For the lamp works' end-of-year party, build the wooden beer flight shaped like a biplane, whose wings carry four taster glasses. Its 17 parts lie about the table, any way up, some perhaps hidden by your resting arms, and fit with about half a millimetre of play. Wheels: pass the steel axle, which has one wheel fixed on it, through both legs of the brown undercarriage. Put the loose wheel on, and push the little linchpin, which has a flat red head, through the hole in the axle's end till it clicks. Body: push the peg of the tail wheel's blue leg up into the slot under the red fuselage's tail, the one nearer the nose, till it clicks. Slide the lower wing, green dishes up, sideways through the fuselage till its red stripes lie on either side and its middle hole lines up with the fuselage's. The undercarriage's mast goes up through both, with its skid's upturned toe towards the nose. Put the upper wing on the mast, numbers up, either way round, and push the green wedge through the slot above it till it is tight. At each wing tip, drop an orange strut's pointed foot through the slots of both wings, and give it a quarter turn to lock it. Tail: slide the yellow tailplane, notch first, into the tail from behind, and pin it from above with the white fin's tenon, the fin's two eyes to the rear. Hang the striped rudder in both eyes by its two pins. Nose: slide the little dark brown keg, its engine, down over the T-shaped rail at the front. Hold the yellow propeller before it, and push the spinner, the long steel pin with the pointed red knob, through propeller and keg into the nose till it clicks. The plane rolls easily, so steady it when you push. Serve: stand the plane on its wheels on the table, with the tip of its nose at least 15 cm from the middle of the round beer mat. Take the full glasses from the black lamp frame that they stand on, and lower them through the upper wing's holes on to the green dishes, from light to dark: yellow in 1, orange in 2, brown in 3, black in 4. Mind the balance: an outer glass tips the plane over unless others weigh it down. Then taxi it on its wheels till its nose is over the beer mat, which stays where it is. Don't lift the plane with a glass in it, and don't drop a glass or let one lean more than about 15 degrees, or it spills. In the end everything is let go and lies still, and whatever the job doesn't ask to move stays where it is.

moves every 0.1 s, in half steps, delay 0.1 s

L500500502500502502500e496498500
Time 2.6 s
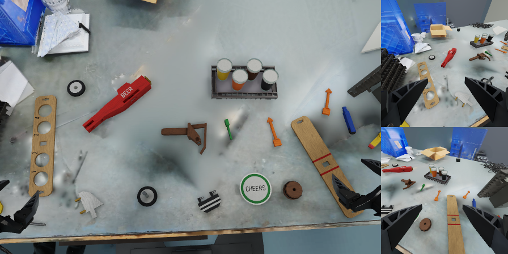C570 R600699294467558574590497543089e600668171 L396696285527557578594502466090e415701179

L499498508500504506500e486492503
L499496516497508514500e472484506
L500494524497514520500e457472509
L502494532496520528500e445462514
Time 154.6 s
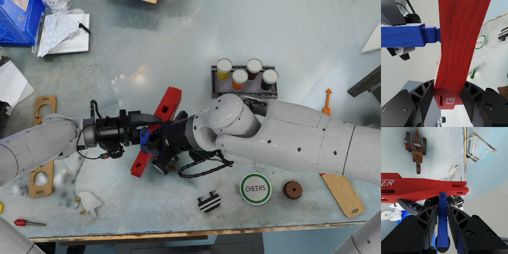C570 R471681308426567507467473410016e586610270 L481697325598514515490596475046e404626268

L502496500
L502496500
L502496500
L502496500
L502496500
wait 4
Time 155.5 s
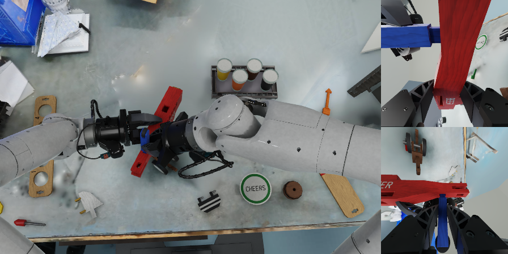C570 R471681308427568506467473410016e586610270 L482697325598513515491596475046e404626268

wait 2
R500502500
R498504500
R498506498
R500508498
R500506498
R500506498
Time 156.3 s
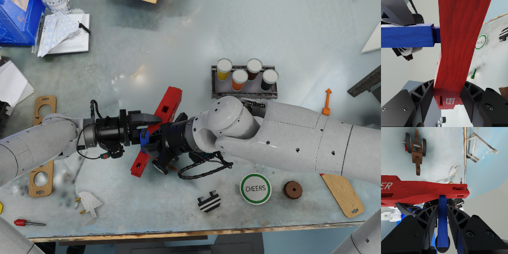C570 R471682308427568507467473410016e586610270 L482697325598513515491596475046e404626268

R500506498
R500508498
R500508498
R500508498
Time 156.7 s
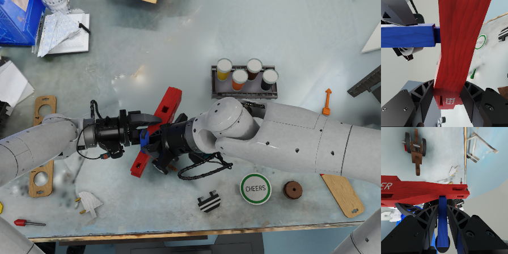C570 R471683307426567507467473410016e586611270 L482697325598514515490596475046e404626268

R500506498
R500504498
R500504498
hold
hold
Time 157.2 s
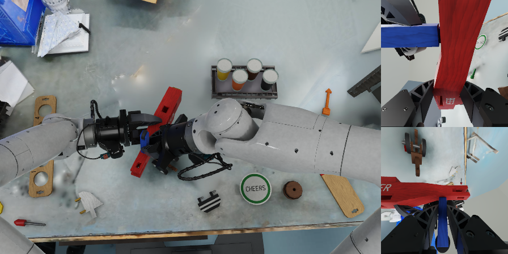C570 R471684307427568507467473410016e585611271 L482697325598513515491596475046e404626268

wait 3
R500504500
R500504500
R500506498
R500504498
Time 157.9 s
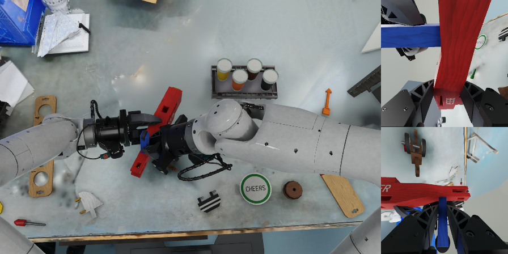C570 R471684307426567507467473410016e585611271 L482697325598514515490596475046e404626268

hold
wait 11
R500504500500500500514
R500504500500500500513
R502504498498500498510
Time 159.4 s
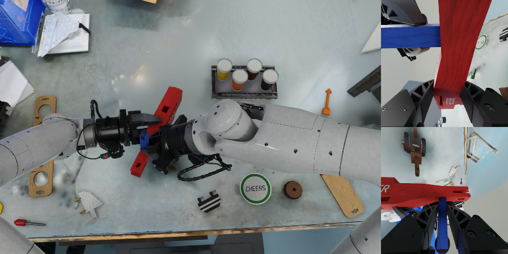C570 R470685307426567506467472410027e585611271 L482695325598512515492597476046e404626268

R502498502 L494512498
R500496504 L496510498
R500494506 L498508498
R508488505 L498508498
